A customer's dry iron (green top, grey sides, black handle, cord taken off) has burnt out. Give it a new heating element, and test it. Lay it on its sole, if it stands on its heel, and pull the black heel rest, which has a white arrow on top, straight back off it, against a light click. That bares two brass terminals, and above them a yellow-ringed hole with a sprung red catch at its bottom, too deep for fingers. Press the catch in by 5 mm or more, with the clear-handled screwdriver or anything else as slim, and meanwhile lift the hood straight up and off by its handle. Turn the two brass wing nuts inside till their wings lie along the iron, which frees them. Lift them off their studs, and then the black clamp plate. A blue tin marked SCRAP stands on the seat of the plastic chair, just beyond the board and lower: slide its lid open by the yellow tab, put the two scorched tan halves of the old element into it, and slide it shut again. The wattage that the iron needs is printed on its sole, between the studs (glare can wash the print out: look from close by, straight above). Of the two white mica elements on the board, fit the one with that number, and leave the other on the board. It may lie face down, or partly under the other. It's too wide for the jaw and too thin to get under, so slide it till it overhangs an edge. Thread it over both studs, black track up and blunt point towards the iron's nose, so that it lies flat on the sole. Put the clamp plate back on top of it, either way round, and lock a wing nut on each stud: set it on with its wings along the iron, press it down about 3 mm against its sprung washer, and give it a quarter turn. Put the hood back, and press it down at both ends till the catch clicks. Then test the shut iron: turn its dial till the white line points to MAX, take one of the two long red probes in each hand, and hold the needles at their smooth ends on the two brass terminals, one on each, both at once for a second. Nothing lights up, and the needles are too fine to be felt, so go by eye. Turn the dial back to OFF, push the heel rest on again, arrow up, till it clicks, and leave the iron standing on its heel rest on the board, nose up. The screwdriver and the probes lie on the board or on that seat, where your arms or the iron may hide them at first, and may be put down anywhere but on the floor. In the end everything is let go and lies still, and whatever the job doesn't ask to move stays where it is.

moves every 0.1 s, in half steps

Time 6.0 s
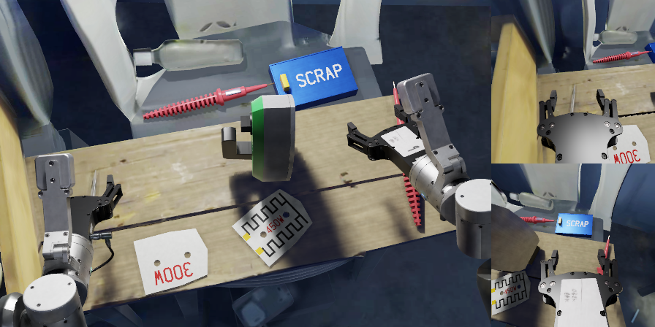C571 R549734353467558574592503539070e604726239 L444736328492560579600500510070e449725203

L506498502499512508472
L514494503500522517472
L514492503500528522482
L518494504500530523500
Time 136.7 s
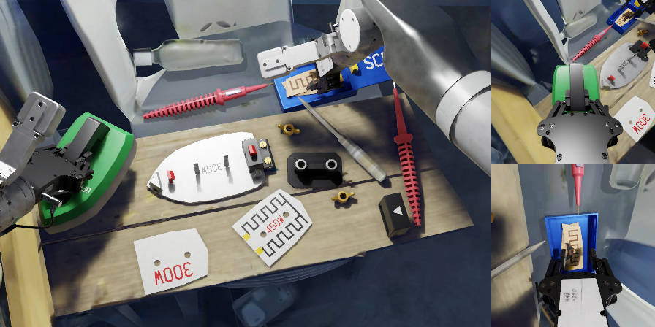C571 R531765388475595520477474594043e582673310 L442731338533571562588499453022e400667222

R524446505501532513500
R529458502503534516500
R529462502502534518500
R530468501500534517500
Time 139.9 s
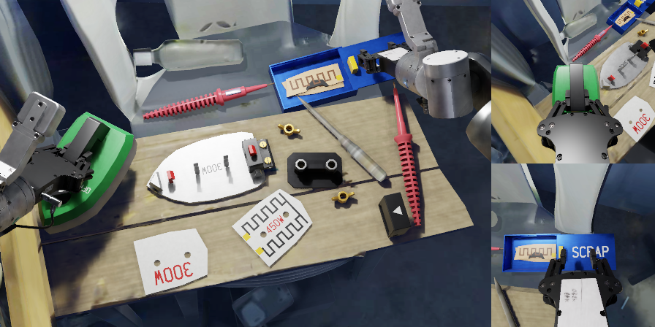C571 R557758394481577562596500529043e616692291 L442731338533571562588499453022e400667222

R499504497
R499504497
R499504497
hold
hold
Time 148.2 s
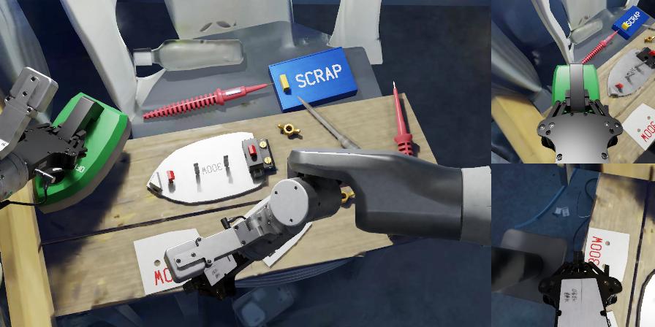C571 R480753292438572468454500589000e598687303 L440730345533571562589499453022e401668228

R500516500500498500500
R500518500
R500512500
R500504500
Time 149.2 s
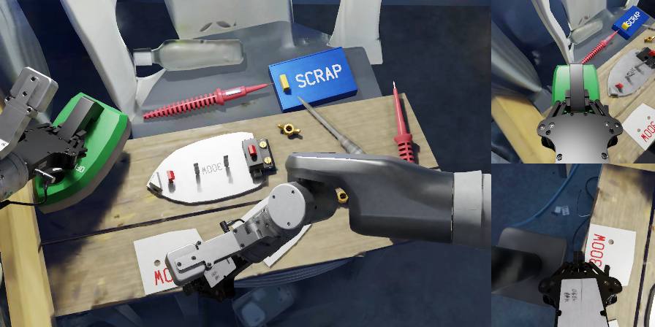C571 R480760292439572466452500588000e596689302 L440730345533571562589499453022e401668228

R494514521501490498500
R492502531502488501500
R496500528502488501500
R497500525501490498500
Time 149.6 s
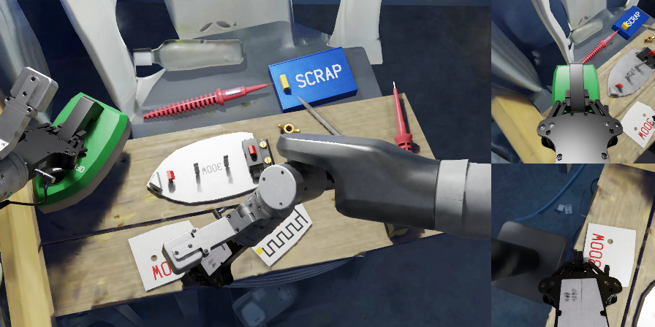C571 R479760296442572461445500583000e591688304 L440730345533571562589499453022e401668228

R498502516
R497500514502494501500
R498500512502492501500
R497500518500492500500
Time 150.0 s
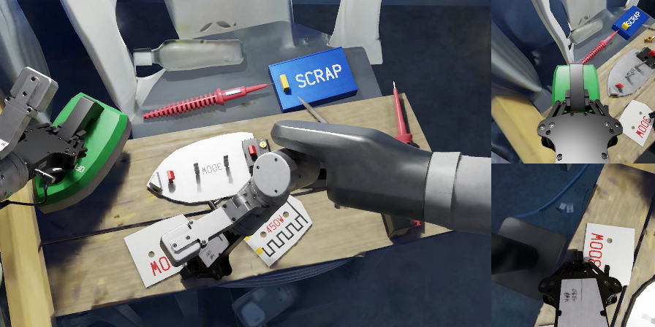C571 R478760299444572458440500580000e588687305 L440730345533571562589499453022e401668228

R497500518500492500500
R497502514
R498500506
hold
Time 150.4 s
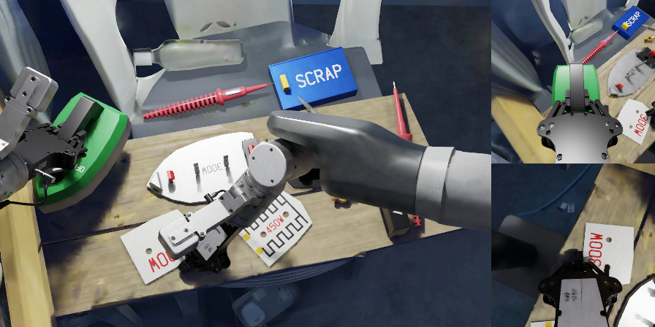C571 R478760301445572457438500579000e585686305 L440730345533571562589499453022e401668228

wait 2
R501484498
R502466494
R478462513500504500500
R455468534502510501500
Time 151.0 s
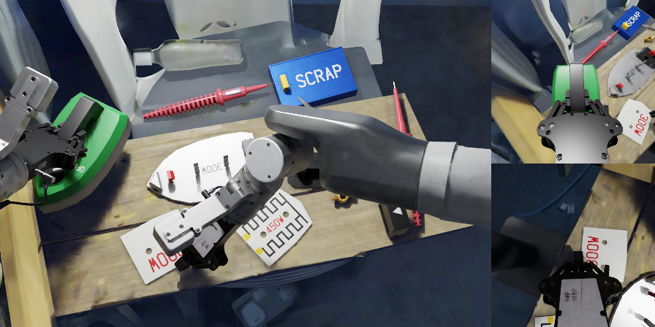C571 R476755302445572458440500580000e585685306 L440730345533571562589499453022e401668228

R455478534502510501500
R454482536500508500500
R447486544500510500500
R439484548501512503500
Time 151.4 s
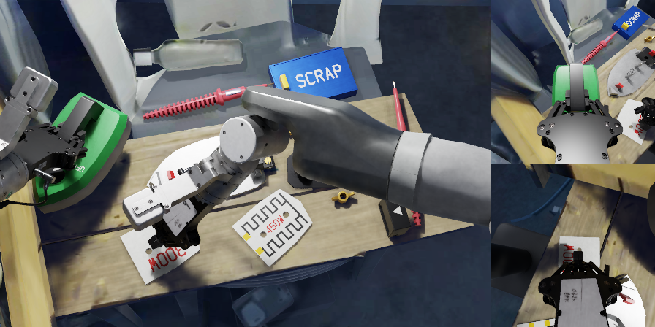C571 R466752310442572462445500584000e576684307 L440730345533571562589499453022e401668228

R443490543499512502500
R452494536500510500500
R462494528500508500500
R469494525500506500500
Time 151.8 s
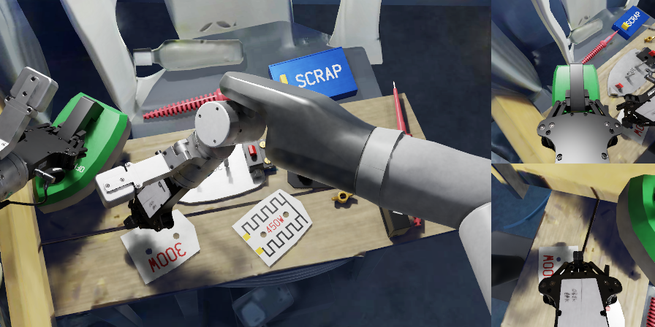C571 R457751317440572466451500587000e567683306 L440730345533571562589499453022e401668228

R478496519500506500500
R486504510
R494512504
R497516501
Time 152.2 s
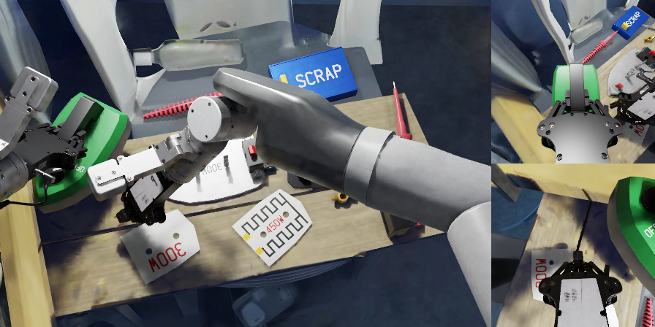C571 R455752319439572467453500588000e563684305 L440730345533571562589499453022e401668228

R500518500
R498518499
R500518500
R498514499
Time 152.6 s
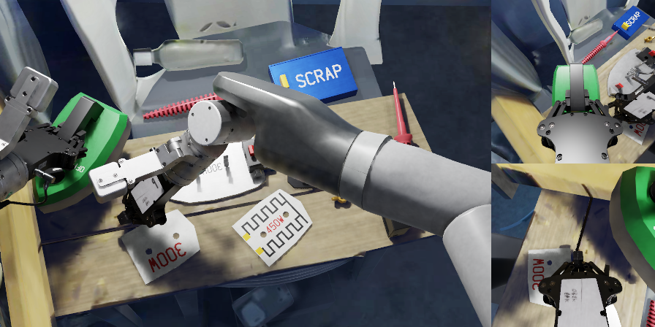C571 R455755319439572467453500588000e562685304 L440730345533571562589499453022e401668228

R500508500
hold
hold
hold
R498518499
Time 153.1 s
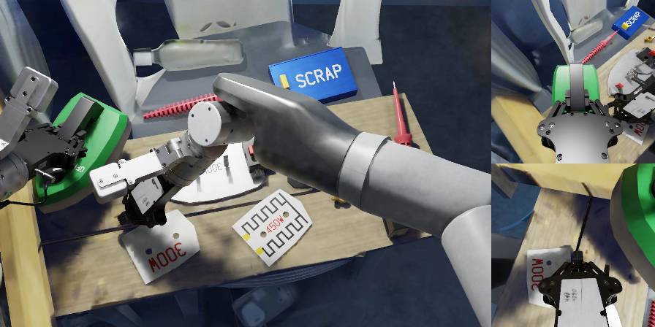C571 R454756319439572467453500588000e562685304 L440730345533571562589499453022e401668228

R498534499
R503528486500498500500
R507514477500496500500
R507504471500494500500
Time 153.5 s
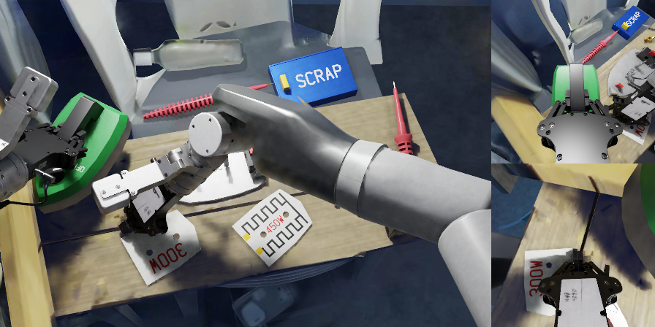C571 R455760316439572466451499587000e562687303 L440730345533571562589499453022e401668228

R509502469498494499500
R510500467498494499500
R512502468500494500500
R514502469500494500500
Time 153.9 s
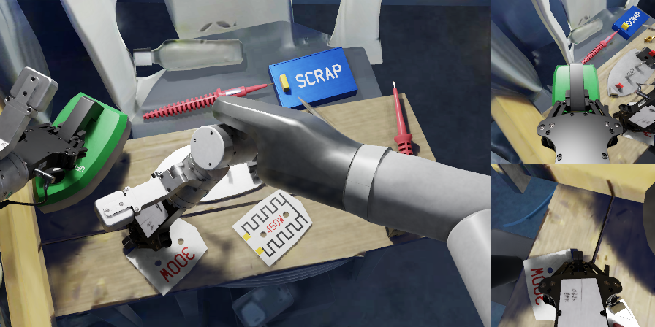C571 R456760309441572463447499585000e565688303 L440730345533571562589499453022e401668228

R516502470500494500500
R517500472500494500500
R519500473498494499500
R523502474501494498500
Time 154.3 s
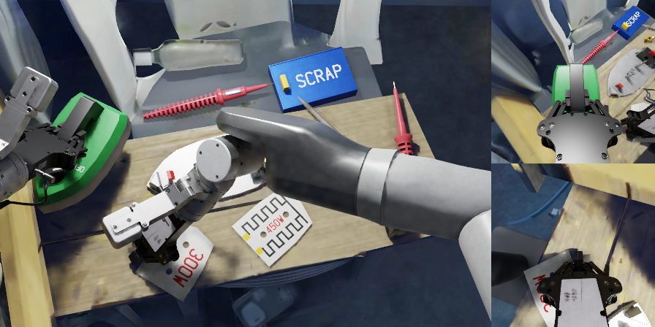C571 R460760304442572461443500582000e569688304 L440730345533571562589499453022e401668228

R523502474501494498500
R515500484
R512500490500496500500e514510497
R515502489e514510497
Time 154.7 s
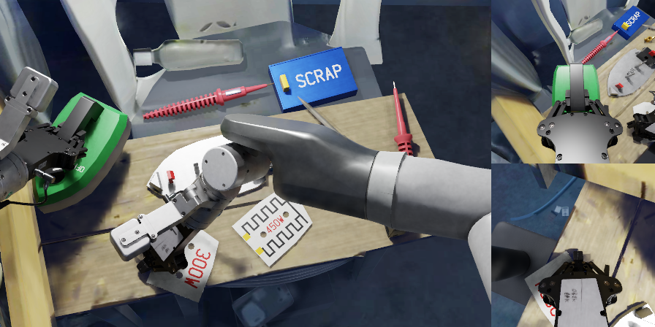C571 R463760301444572459440499580000e572689304 L440730345533571562589499453022e401668228

R516500487497498501500
R512500492
R509500493500498500500
R511500489500496500500
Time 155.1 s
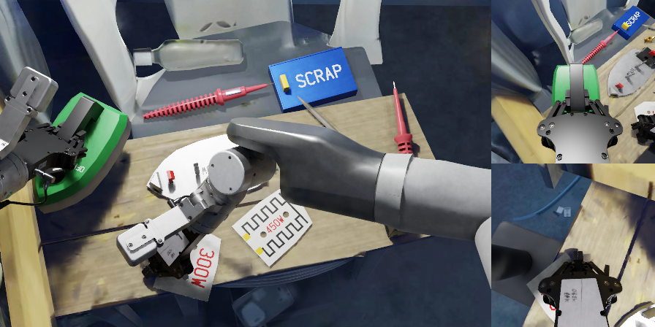C571 R464760299444572458439499579000e574689304 L440730345533571562589499453022e401668228

R514502490
R514502490499496497500
R511500493
R505500498
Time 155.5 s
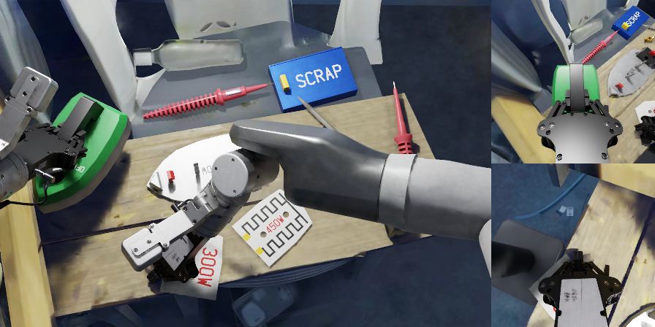C571 R466760297446572456437500578000e575689304 L440730345533571562589499453022e401668228

hold
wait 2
R499482504502500501500
R495464507
R496458505515504510500
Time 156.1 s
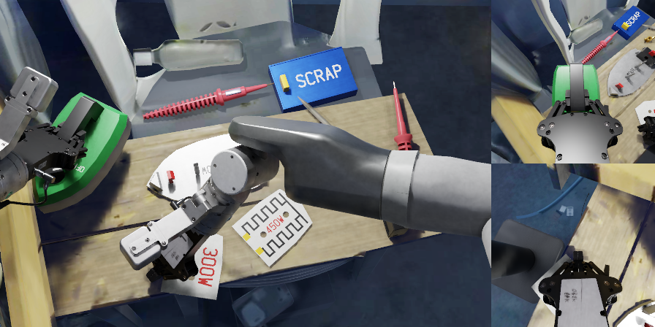C571 R466757298445573459438497578000e577687305 L440730345533571562589499453022e401668228

R500462504529506519500
R511470493531506520500
R512476492530506518500
R515480489530504518500
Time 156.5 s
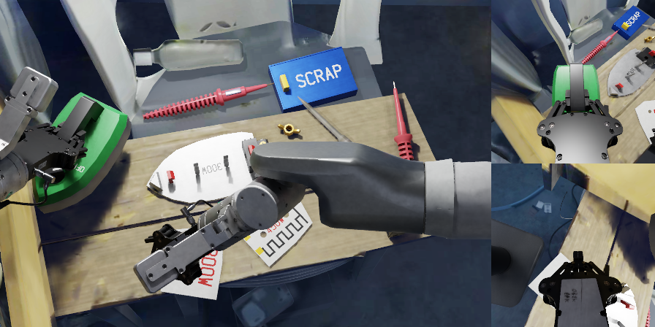C571 R467751299433571479444471578000e588686305 L440730345533571562589499453022e401668228

R518484487530504518500
R522486487530506518500
R523486485530506518500
R525490486530504518500
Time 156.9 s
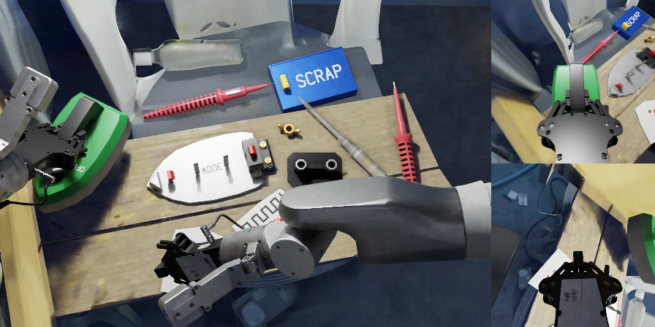C571 R471747298423564499453446570000e599688302 L440730345533571562589499453022e401668228

R527492485530504518500e550518474
R533496485530504518500e550520470
R535498481530506518500
R539504483530506516500
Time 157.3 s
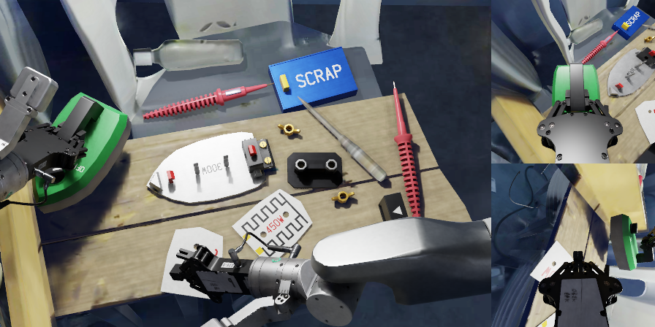C571 R476745297416551516465424555000e608691297 L440730345533571562589499453022e401668228

R538508478529504515500
R542518479529504515500
R543524478528506517500
R545534478528506517500
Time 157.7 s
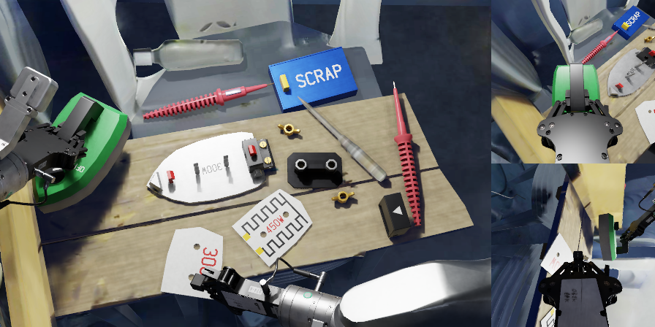C571 R484747294411534530478409536000e614694291 L440730345533571562589499453022e401668228

R545540478529506515500
R542546479527506512500
R535546481525506514500
R525536486516504508500
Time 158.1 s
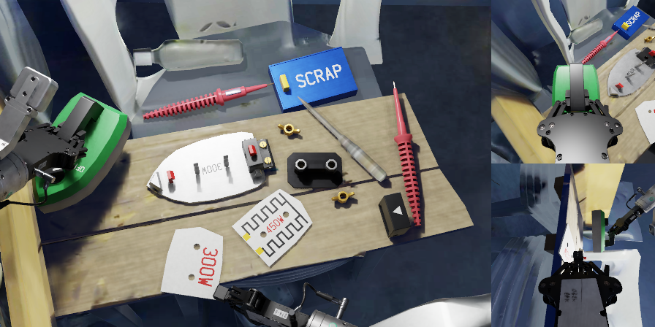C571 R491753291409517538489402518000e616701285 L440730345533571562589499453022e401668228

R518532487512502507500
R512522492514502509500
R512526492512502507500
R510520491511502506500
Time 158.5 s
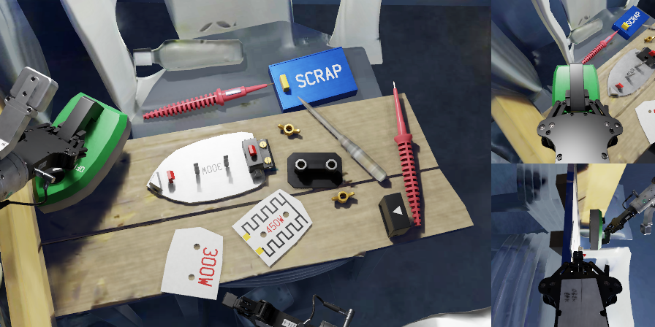C571 R494757289409508541495400508000e614705281 L440730345533571562589499453022e401668228

R509516493509502504500
R504512495506502502500
R496510499505502504500
R491510501509502505500
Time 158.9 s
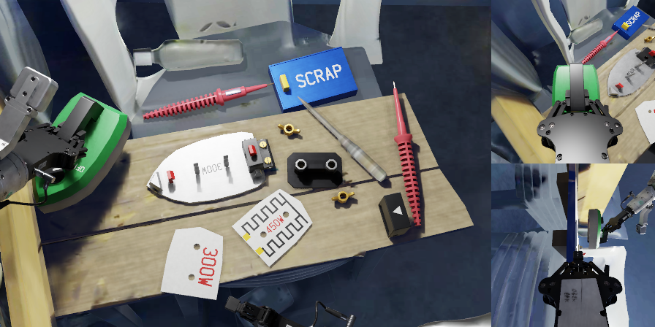C571 R494760288409503542498400503000e613708279 L440730345533571562589499453022e401668228

R490510503511502506500
R493508502505502504500
R497504501
hold
